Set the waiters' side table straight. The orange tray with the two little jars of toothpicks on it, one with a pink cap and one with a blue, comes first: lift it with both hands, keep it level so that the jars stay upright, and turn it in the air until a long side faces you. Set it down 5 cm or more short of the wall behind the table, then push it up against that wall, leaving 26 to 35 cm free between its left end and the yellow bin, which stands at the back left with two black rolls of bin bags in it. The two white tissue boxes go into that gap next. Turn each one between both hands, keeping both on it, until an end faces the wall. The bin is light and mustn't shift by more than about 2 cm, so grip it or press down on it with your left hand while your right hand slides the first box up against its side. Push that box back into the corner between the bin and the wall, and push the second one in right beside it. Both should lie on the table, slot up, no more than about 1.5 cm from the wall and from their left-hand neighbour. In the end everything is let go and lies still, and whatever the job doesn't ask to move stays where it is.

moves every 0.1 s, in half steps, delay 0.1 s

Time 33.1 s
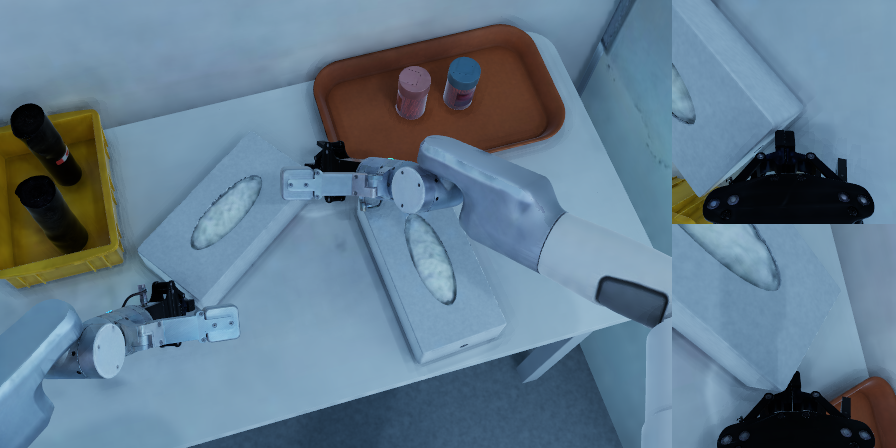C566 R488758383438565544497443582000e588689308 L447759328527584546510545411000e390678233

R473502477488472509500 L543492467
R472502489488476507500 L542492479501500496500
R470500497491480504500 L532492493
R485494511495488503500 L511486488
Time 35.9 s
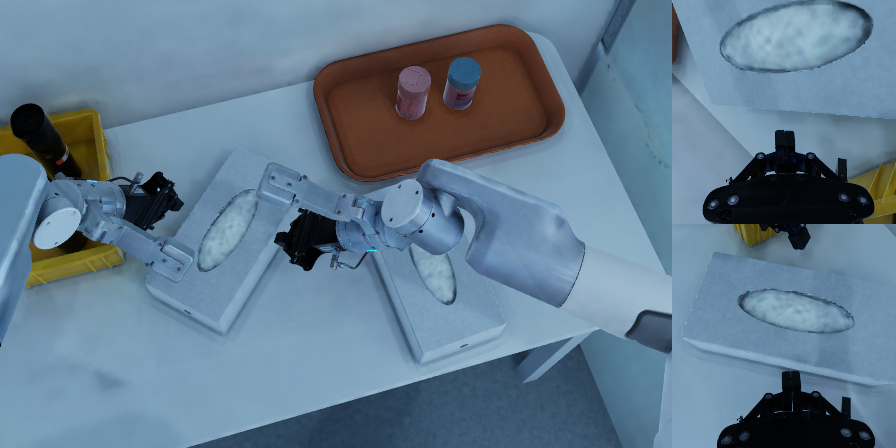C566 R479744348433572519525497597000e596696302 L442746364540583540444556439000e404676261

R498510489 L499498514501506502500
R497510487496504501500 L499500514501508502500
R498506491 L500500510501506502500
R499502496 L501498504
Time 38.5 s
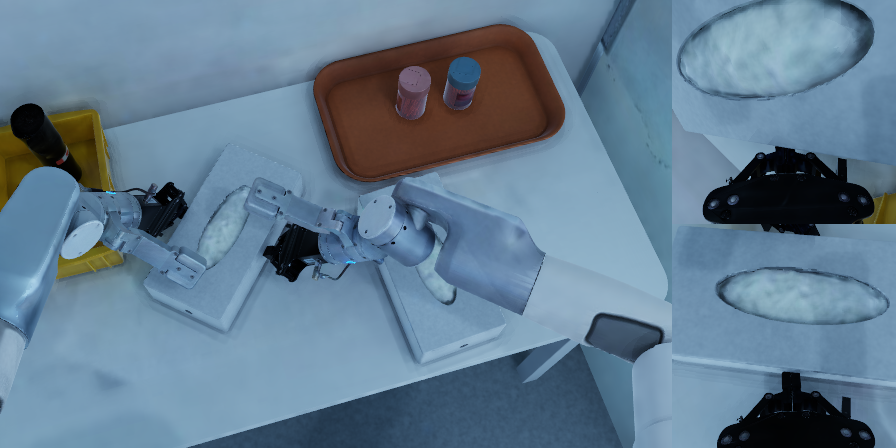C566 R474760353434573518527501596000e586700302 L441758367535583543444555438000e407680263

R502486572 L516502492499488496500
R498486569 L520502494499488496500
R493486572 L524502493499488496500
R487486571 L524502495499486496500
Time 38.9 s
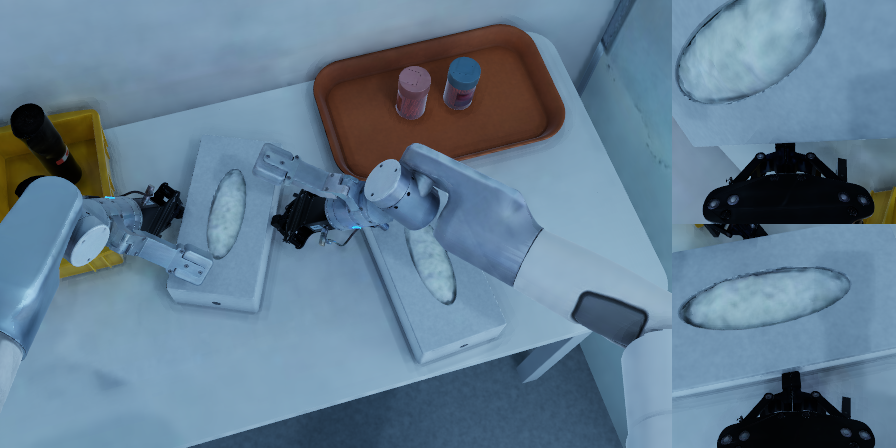C566 R476760367434573519528501596000e582697306 L440758367529583547452555432000e405681261

R483486554 L526500496499490494500
R481486537 L528500496499494496500
R495486519 L506494491
R510484509 L487488487
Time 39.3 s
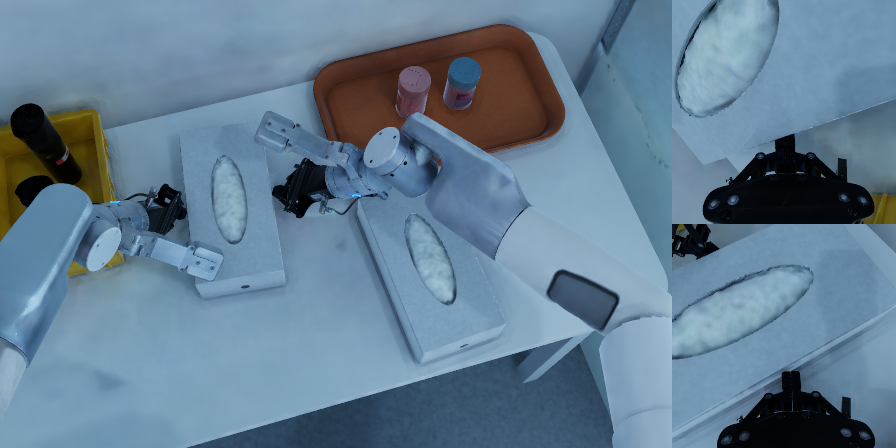C566 R476759376434573520529500596000e577694308 L441759366527584548457555428000e403680259

R515460506 L485442486
R522440509 L489400487
R514436509504496499514 L498406473502496499514
R506446508509490496509 L499440452500494498506e465490447
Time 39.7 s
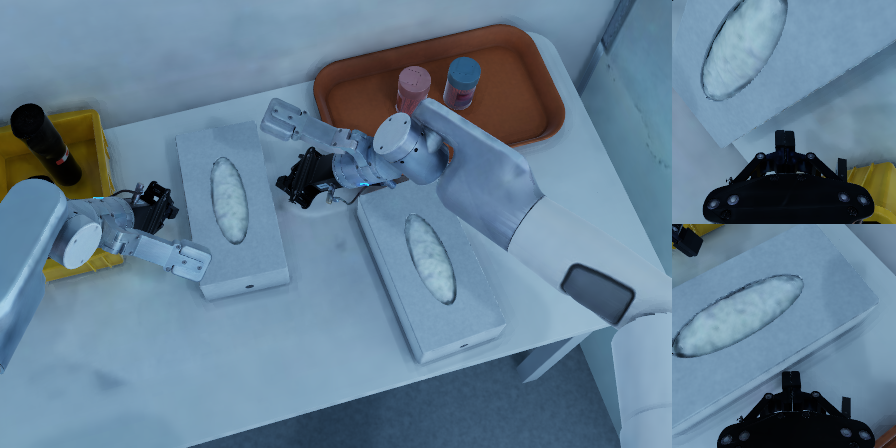C566 R478750376433572519527500596002e579691309 L439745361528583548458555428002e399677254

R503454505510488494507 L499462436e465496440
R503468503507494497500 L501474459500496498500
R505478505509492498509 L480482462495488497506
R507486504510488494509 L459482455491482496507
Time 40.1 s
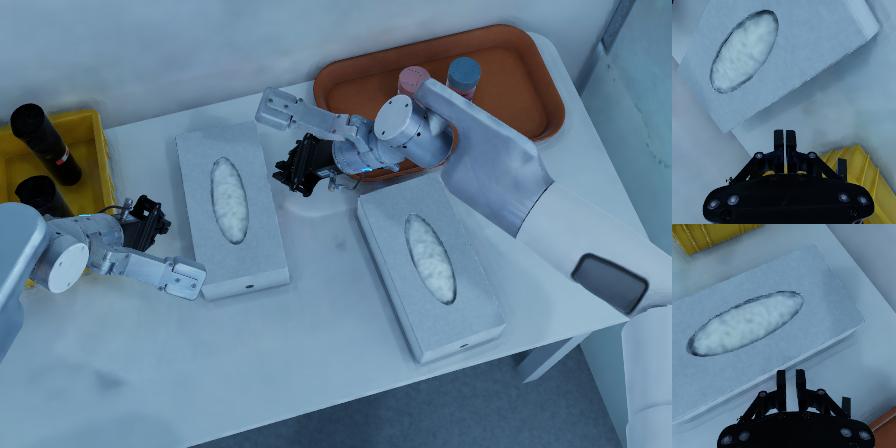C566 R478744376434573518520494598011e581686310 L438740351527584546462553424004e394675245

R505482503512486493507 L446478450490478498505
R505482503514486493512 L444482458488476497509
R505486503514484495511 L438486465489474495509
R505490503512486494507 L443490472491476496506
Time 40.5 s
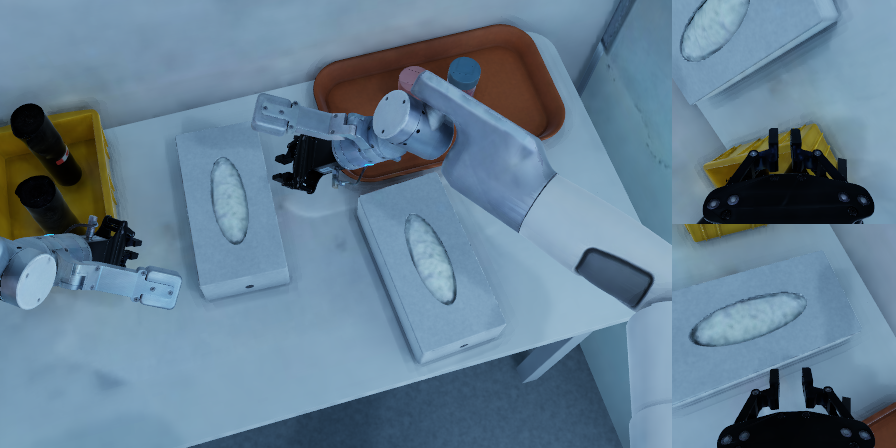C566 R478741375435574517508484598027e581683311 L427737342522588543477547415015e390673237

R509496504512488493512 L441492472488476497509
R507498504512486493511 L437492469486476497508
R506500501510486494507 L440490476490476498505
R505508503512486494512 L437492479490474498509
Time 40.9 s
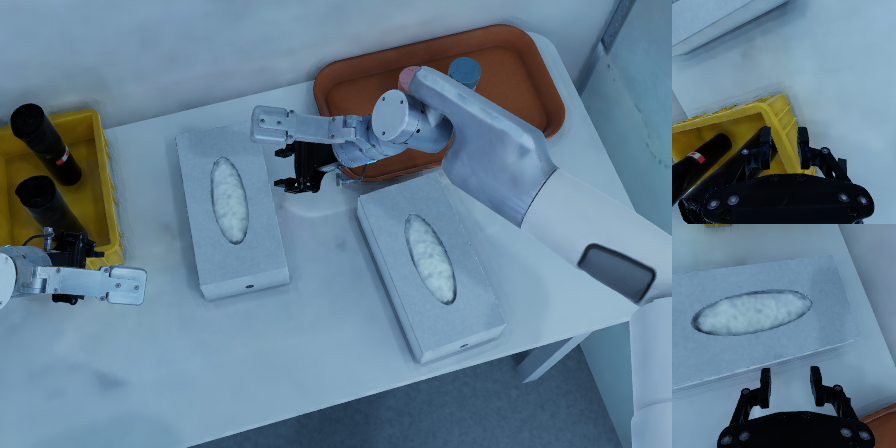C566 R479741376436575517498477597038e581681312 L415736335517591538492539408024e389671232

R504514501514484493511 L433494478487474495508
R502516499510486494507 L437496481489476495505
R502514500509488496512 L442504503492480498508
R503514503510488494511 L449512517492482498507
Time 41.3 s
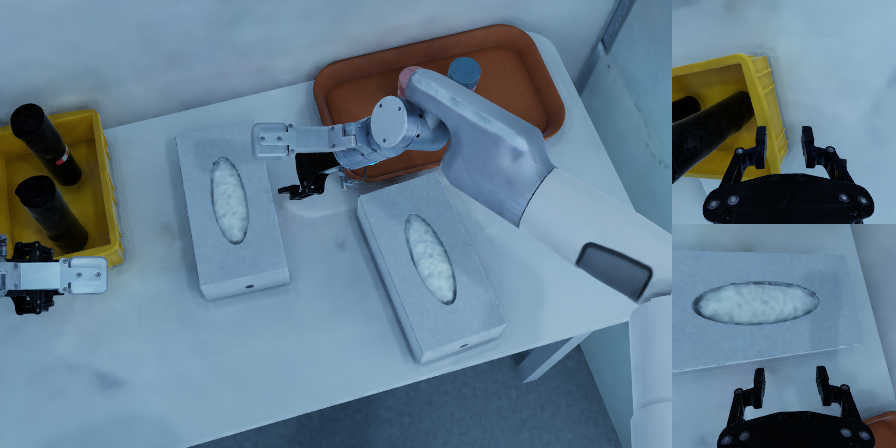C566 R479744376437576517487469594052e580680312 L403736332514594532508532405034e389671231

R504512501508490494507 L456514521492484498505
R502508500507492496500 L463514516494488499500
R502506500505494497500e499508498 L473510510497492497500
R502504500502494499506 L483510510497494497500e506488518
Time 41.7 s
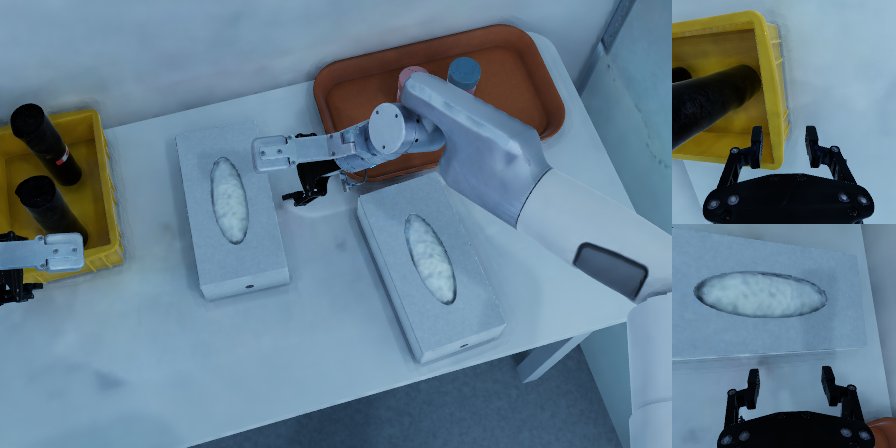C566 R480746376439578517480464591059e580680312 L396739336512595530516528405038e390671236

R499504498502496500506 L487512513e506486520
R502506500 L488508516
R502506500502496499500 L489506512
R504506501 L493506511
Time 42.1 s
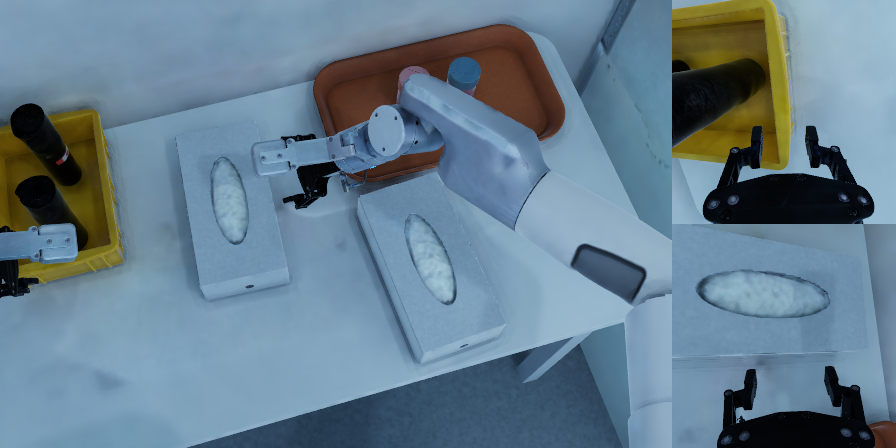C566 R480747376438577516478463590064e579681312 L394740338512595529518527405038e391670240

R502506500503498497500 L493508511498498500500
R502504500502496499500 L493510511
L495508505
L498506500e501488504
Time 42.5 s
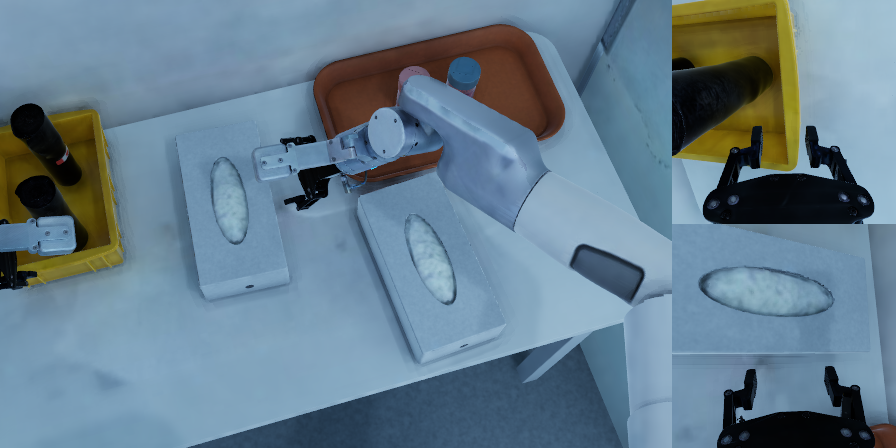C566 R480747376439577516476462590064e579681312 L393741341512595529518526405038e392669242

L500504500e500488502
L496500501
hold
hold
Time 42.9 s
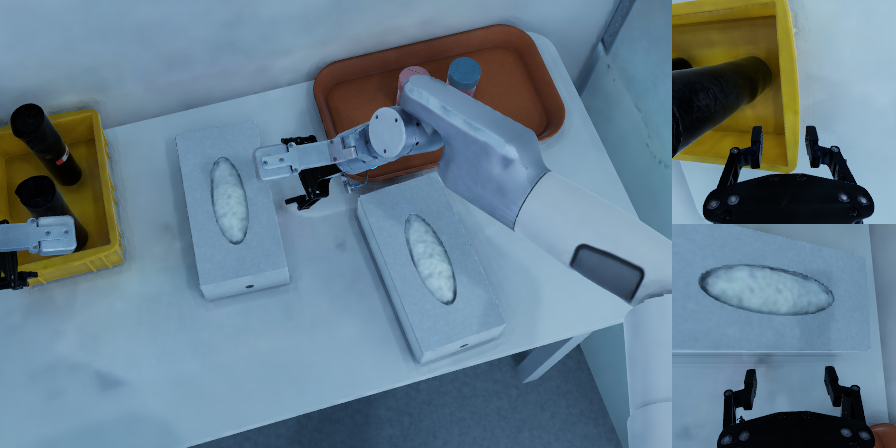C566 R480748376439577516476463590064e579681312 L393742341512595528518526405038e392668243

hold
hold
R500512498 L500514500
R499524498 L500526500
R499544494 L500546498
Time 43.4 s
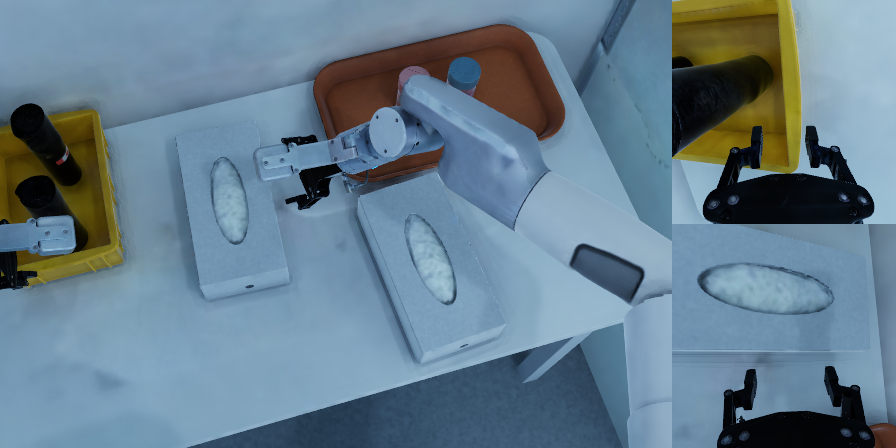C566 R480749376439577516476462589064e579682312 L393744341512595529519526405038e392669243

R500556490 L500556498
R501558488 L501550496
R500552490 L501540496
R499530494 L500524498500498500461
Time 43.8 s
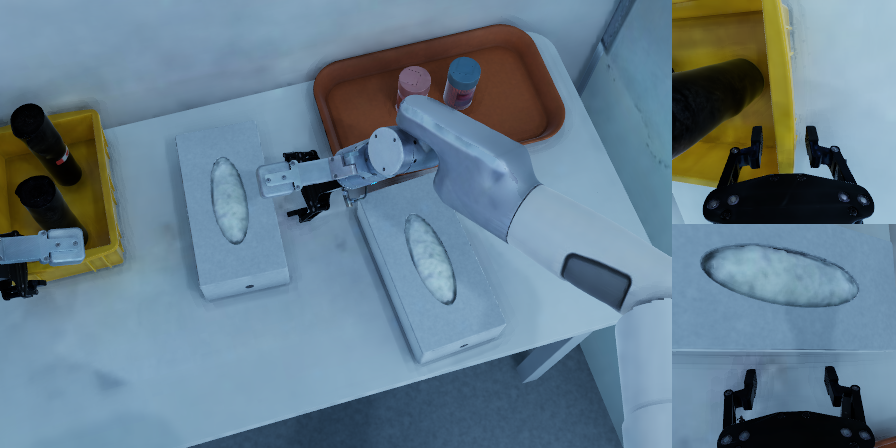C566 R480759374439577516476462589064e578686311 L393753341512595529519526405038e393672244

R501512496 L500514498500498500461
R482502496 L500504498500500500474
R469502493 L501504496498500500483
R446500485 L501504496498500500483
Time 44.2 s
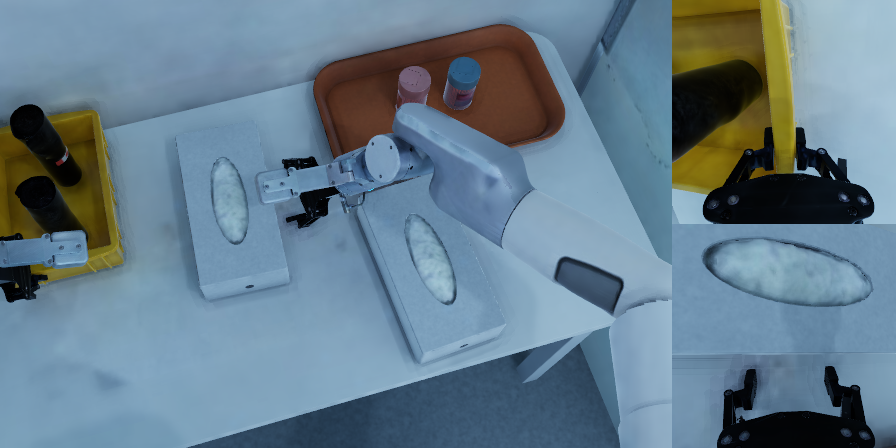C566 R477760373439578516476462589064e574687311 L393754341512595529519527406018e393673244

R434500483 L501504496498500500483
R423498478 L500504498
R421498477 L500504498
R442498484 L500504498e500490502
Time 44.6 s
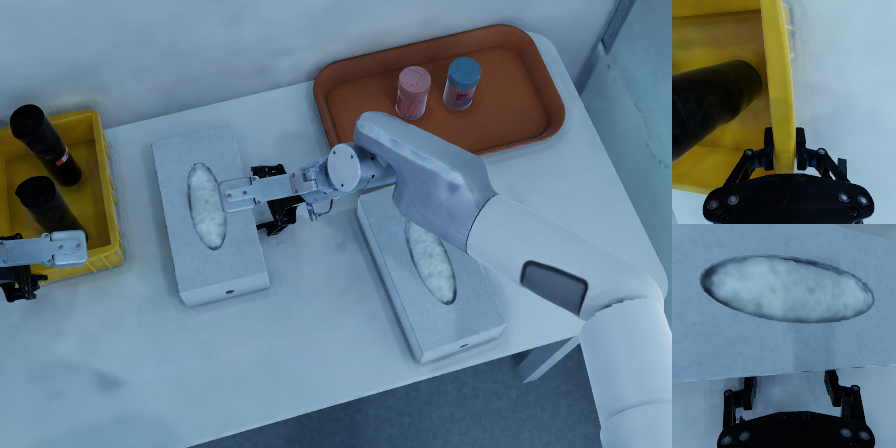C566 R464761370439578516476463590064e565688311 L393754341513595529519526405018e393672244

R442498484 L500504498e500488502
R436498485 L499504498
R450498484 L500504498
R470498489 L500504498
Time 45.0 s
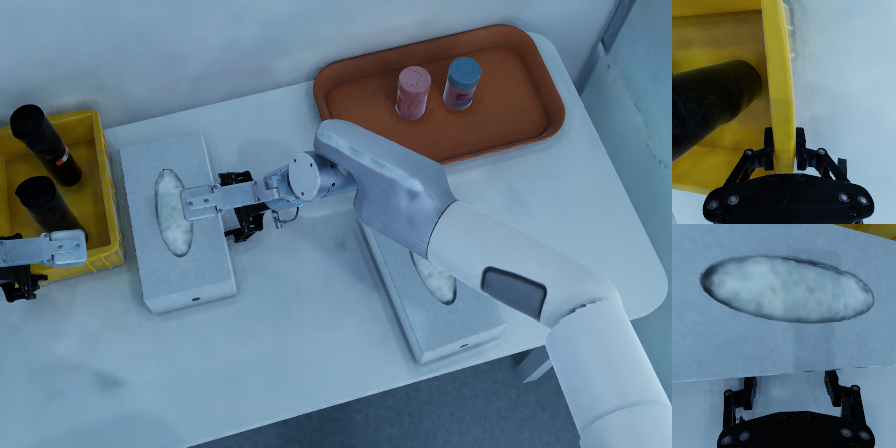C566 R453760367439578516475463589064e557688310 L393754341513595529520526406017e393671245

R482500498 L500504498
R484498496 L500504498
R490498498 L500504498
L500504498500502502523
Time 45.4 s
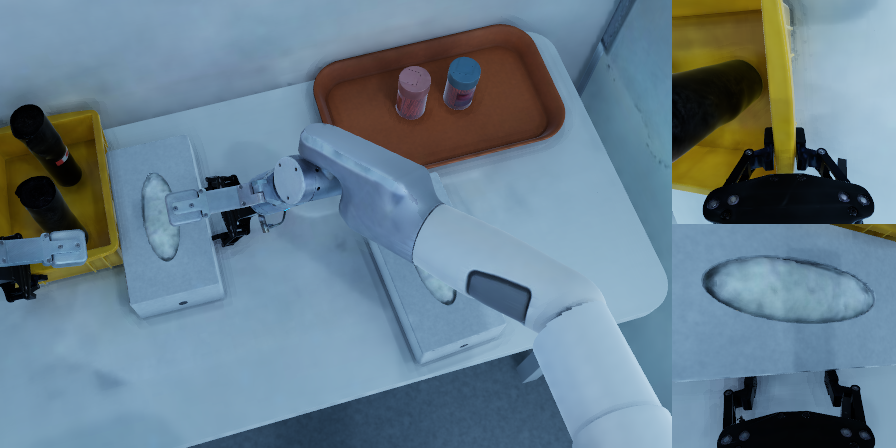C566 R451761367439578516476463590064e554688309 L393754341513595529520526406017e393671245

L500504498500502502523
L500502498500500502519
L501496502
L500496502
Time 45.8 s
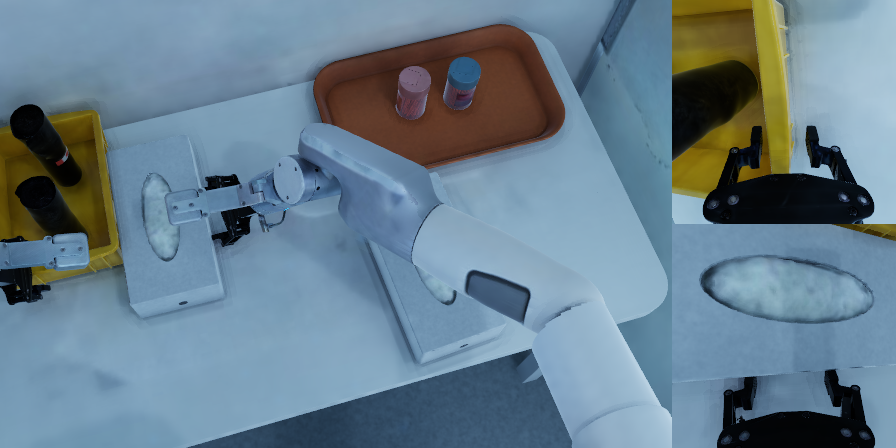C566 R451761367439578516476463590064e553688309 L393755340512595528519526405039e393671245

L498496501
L498498501
R510486502 L500468502
R519472505 L500438500
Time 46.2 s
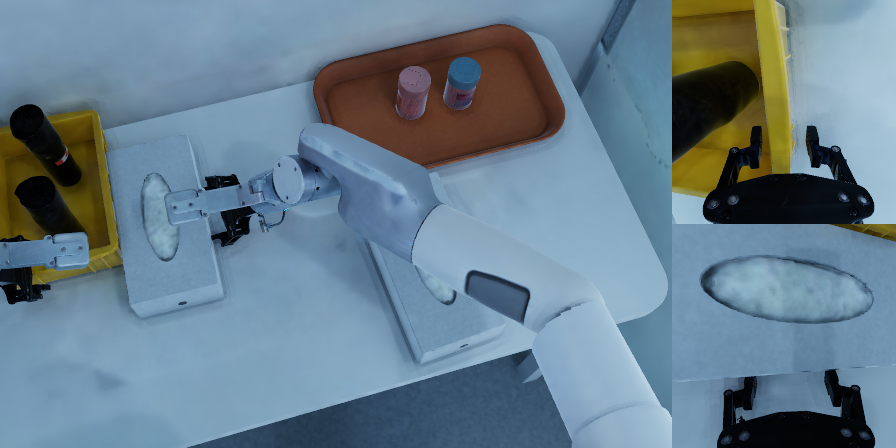C566 R451760366439578516476463589064e555688309 L393753340512595528519525405039e393670244

R521474509 L499440504
R524452510 L522448478505488495500
R526428504 L543448448508474492500
R546432505498500500500 L550456444510472492500
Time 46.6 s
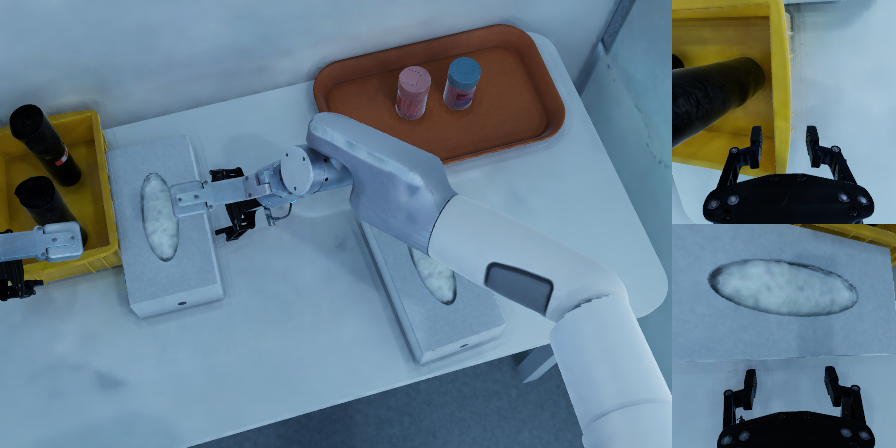C566 R455750366439578515476463590064e561685311 L396742335511594532530527408039e390667237

R566458499494500499500 L553470451508476492500
R566482501494502499500 L545484459506482493500
R566484499494502499500 L538488468505480495506
R574484493492500498500 L541492473508476494506
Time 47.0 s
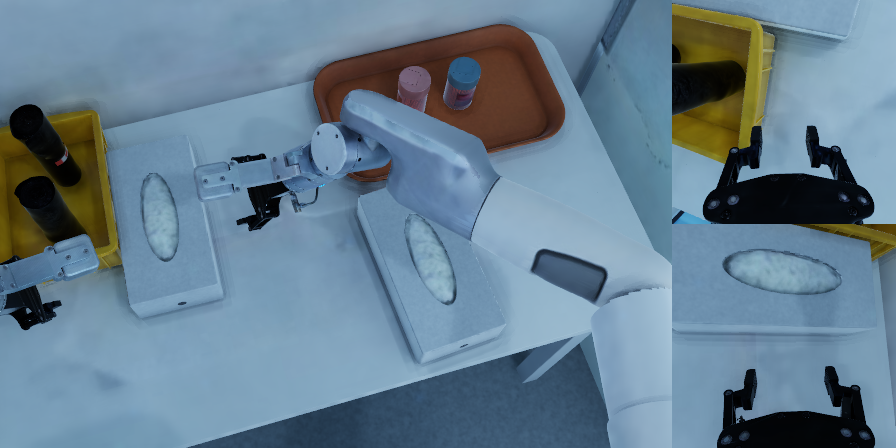C566 R464744365439578512475466591064e571681313 L403738328509592538544530416040e387667224

R568486498494502499500 L538496476506480493500
R568488500494502501500 L537500476504480493500
R572490492492500500500 L538500480506474493500
R568492498494502499500 L533502481505478495500
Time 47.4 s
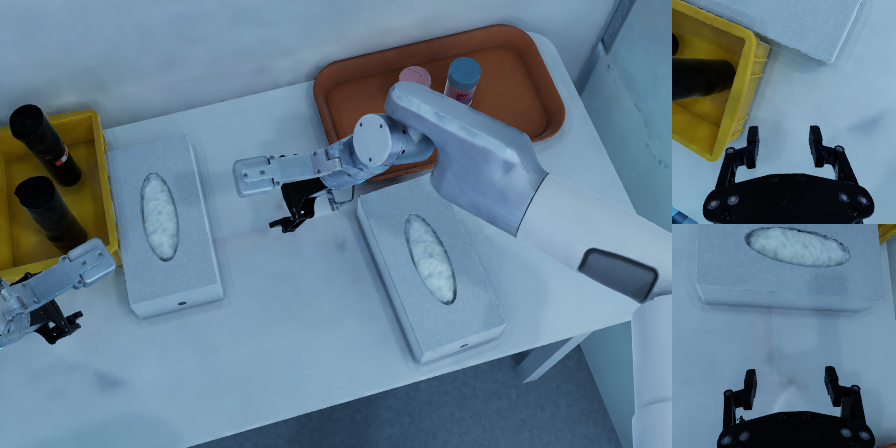C566 R479741363439579507475472592064e584679312 L411737323506589544563531429045e386668218

R567494495494502499500 L535502483506480493505
R574494493492500500500e554504482 L537502484506476493505
R568496498492500498500e547506482 L532504485505480495500
R569502496492502498500 L534504487506480493500
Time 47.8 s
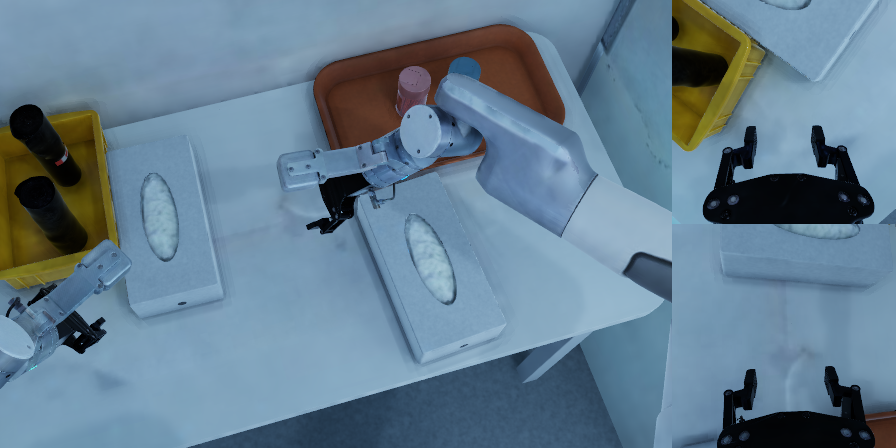C566 R491739362439579503474476594064e594679309 L418737321502587549575532441049e386670215

R572504490492500500500 L532506485506476493500
R569506494494502499500 L532506487503480495500
R569506494492502498500 L533506489503480495505
R573502488490500500500 L537506492506476493505
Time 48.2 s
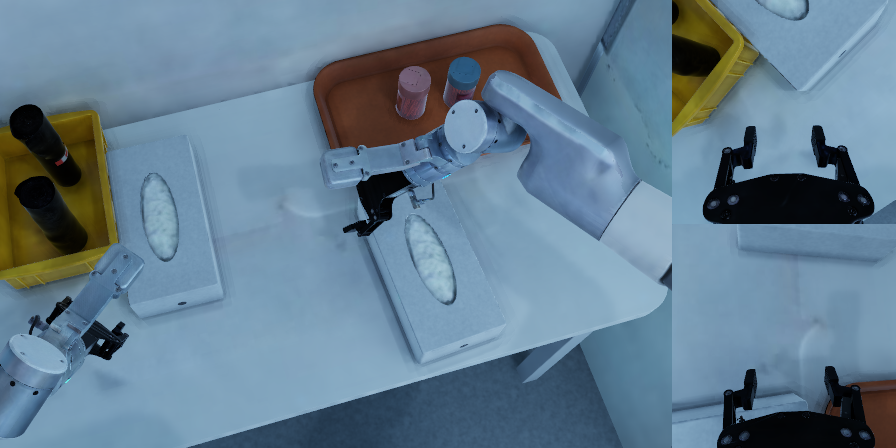C566 R503739359439579499473481594064e602678305 L423737319497585553585530457051e387672215

R569504496492502498500 L535508490506480493500
R569504496494502499500 L534508494506480493500
R574504491492500500500 L534508496506476493500
R569506494492502498500 L533508498506482493500
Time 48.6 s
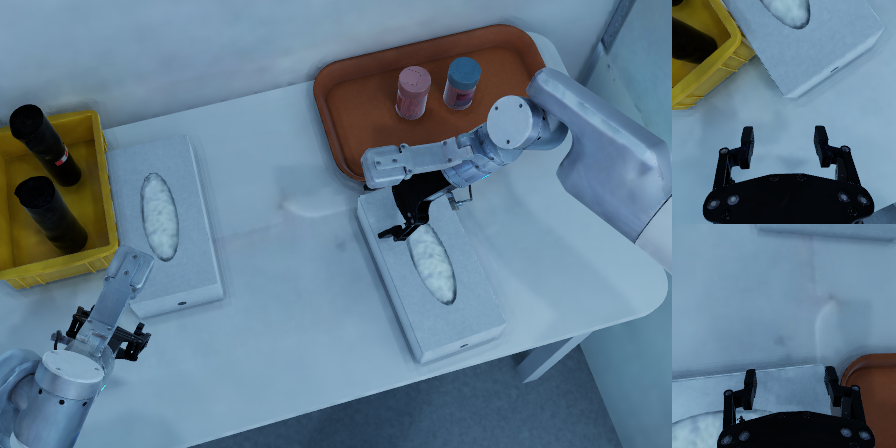C566 R516739358439579494473486595064e609677302 L429739318490583555593527475054e387675219

R569506494492502498500 L535510500506482493500
R574504491492500498500 L534512504506476493500
R571504494492502498500 L534514502504480493500
R569506494492502498500 L532516503504480493506
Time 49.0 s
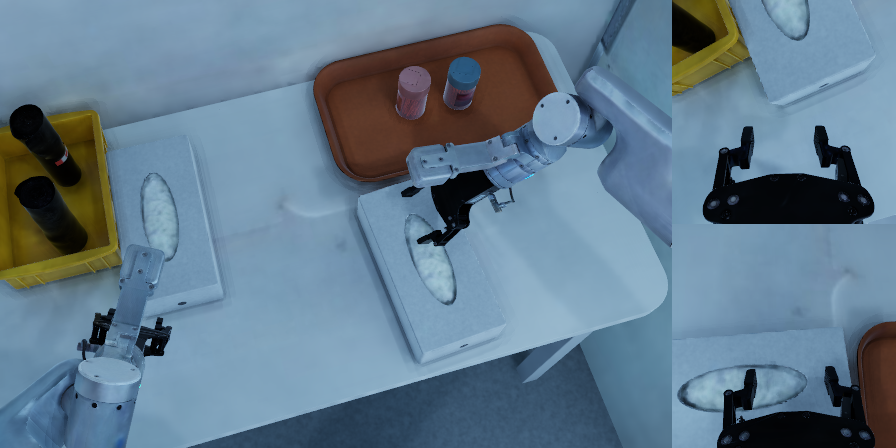C566 R529740356439579490472491596064e615676297 L434740319485580557597524492054e388678225

R574508491492502498500 L533518510506476493506
R569510494492502498500 L531520509504480493500e513512548
R561516494494502499500 L526520510504482493500e514508544
R553520494494502499500e515486489 L517514516505482497500
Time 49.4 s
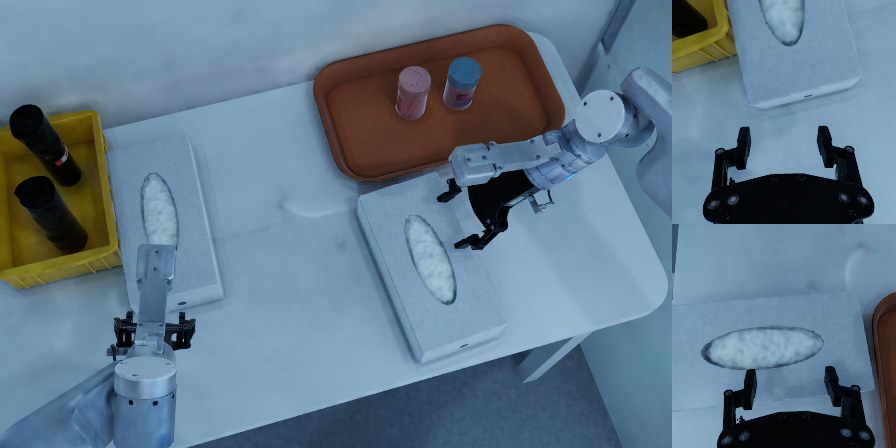C566 R540741354439578486472495596064e619675294 L439743321479579558598519509060e391682234

R549522493494502499500e512484493 L519516515503486497500
R544516498497502497500 L518516510501488496500
R535510500 L513514507501490496500
R527512498496502499500 L511510507501492496500e507492522
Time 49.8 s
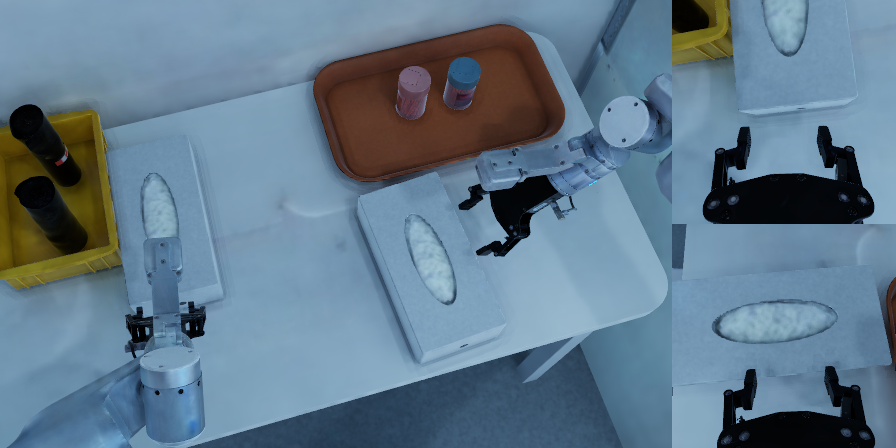C566 R548744353439578485472497596064e620673293 L442745324476578558597517519060e393684240

R521516497 L507508506502494499500e505484522
R519518496 L506504510502496500500
R515516495e500488502 L506506508500496498500
R517516496e500486502 L506506508502494499500
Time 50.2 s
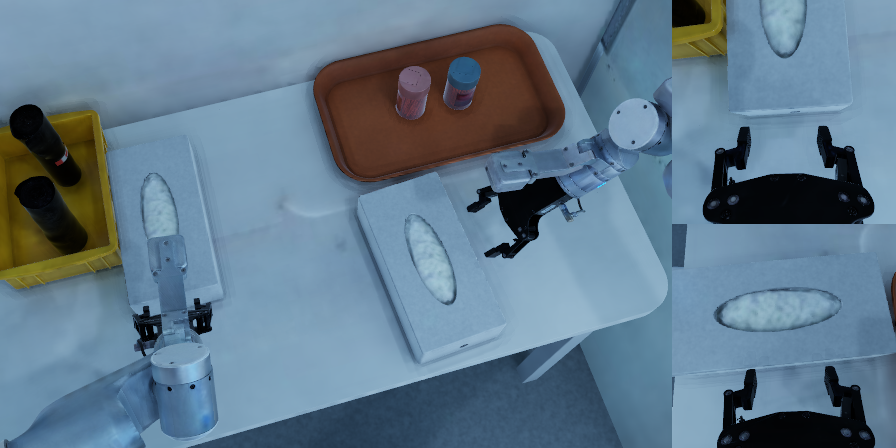C566 R550746353438577483472499596064e620673293 L443747325474578557596515523060e395683244

R520512501499500498500 L507508506502494499500
R516506502 L505504503
R508504500
R503502497 Le501488506
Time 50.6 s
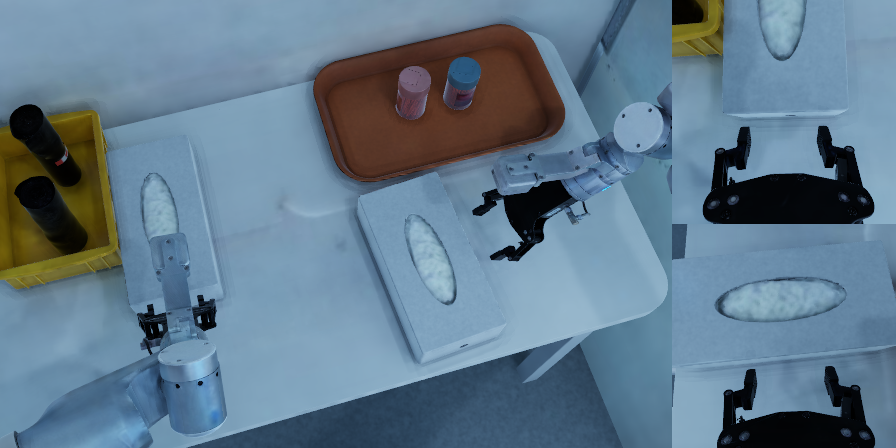C566 R552747353439577483472499596064e620672293 L444747326473577558596514525060e396682246

R503502497 Le501488506
R505502497
R505504497
R504502499
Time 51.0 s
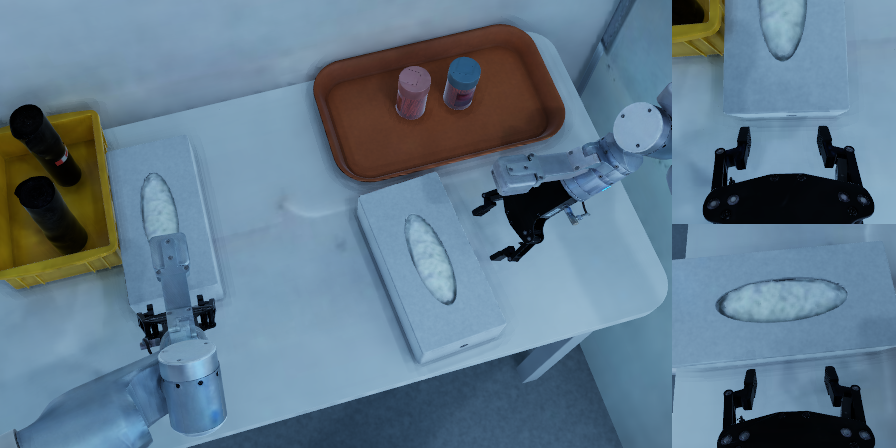C566 R552748353439577483472499596064e620672293 L444747326473577558596514525060e396681246

R504502499
hold
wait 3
R500512500 L498512500
R500524500 L498524500
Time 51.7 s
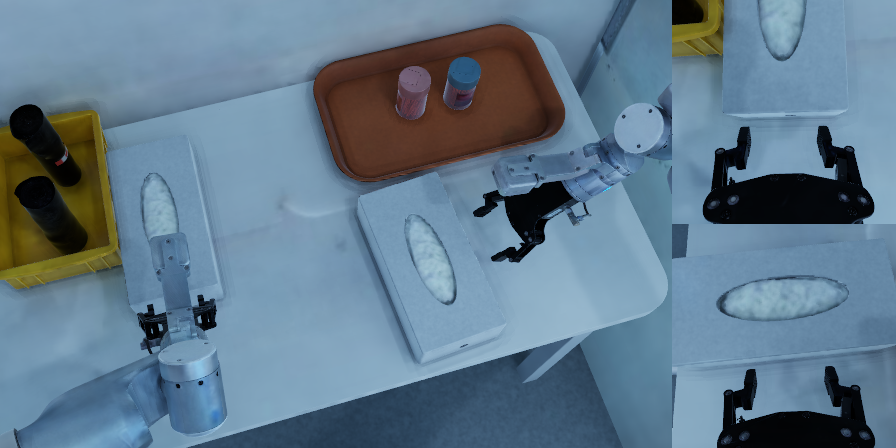C566 R553748353439578483473500596064e620673293 L444748326473577558596514525060e396682247

R498542500 L497544495
R496552499 L497556493e506506508
R497554497 L496556491e506502510
R496548499 L495546497
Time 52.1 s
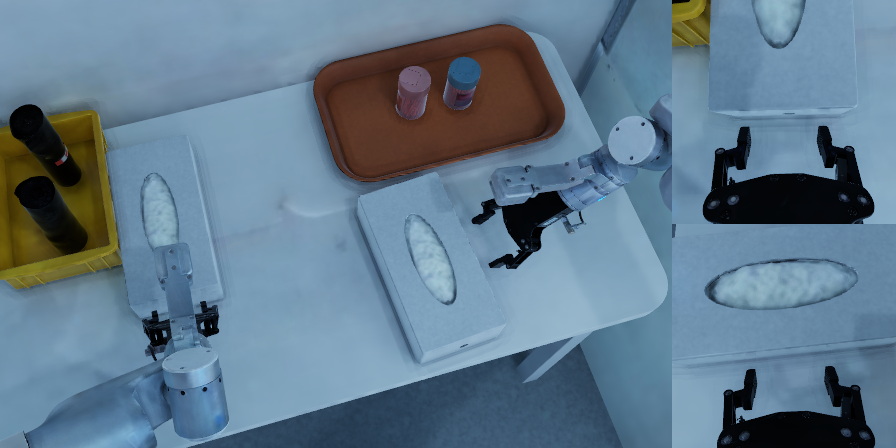C566 R553757353439578483473499596064e619675294 L444757325474577558596514525060e396683247

R481526495 L494526507
R465510490 L495512513
R442500484e491490510 L493502521
R429498479e489490512 L494498527
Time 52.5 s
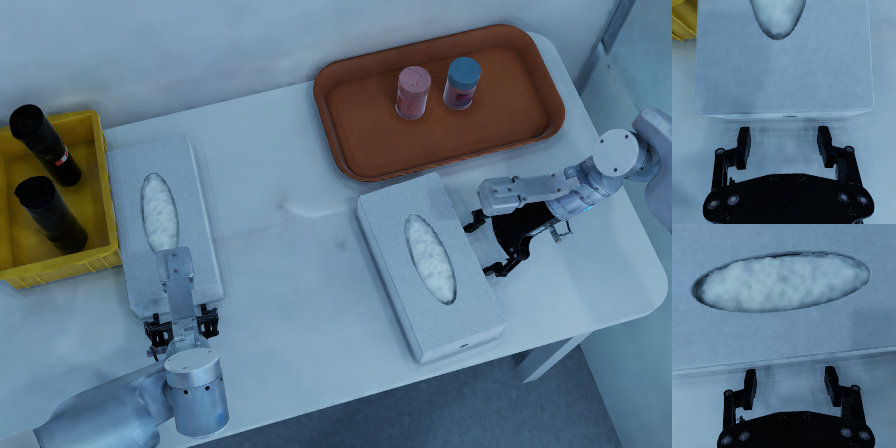C566 R548762351439578483474500597064e617677295 L442761328473578557596514525060e397683249

R448494484 L495496519e505484515
R446494485 L495496523e506482518
R436498483 L490496533
R435494481 L491498529
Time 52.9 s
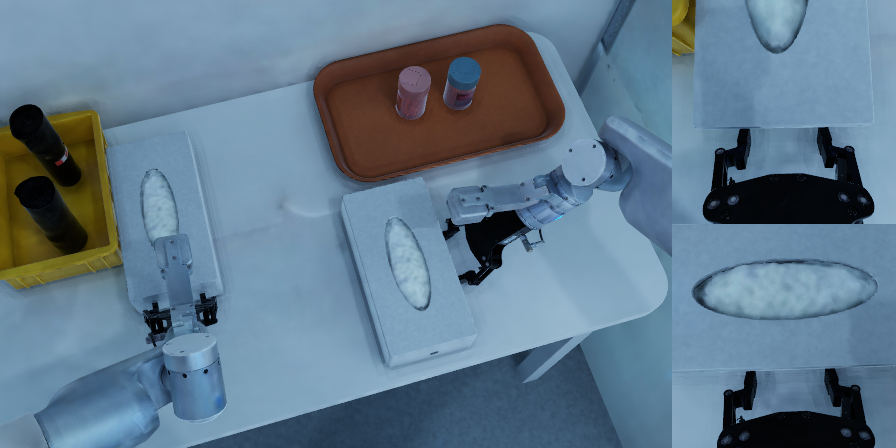C566 R537762348440578484474500596064e615676297 L441761333474578557596514525060e398681252

R435494481 L493498531
R430496482 L491496537
R435494481 L492494535
R435492481 L492496535e510486519
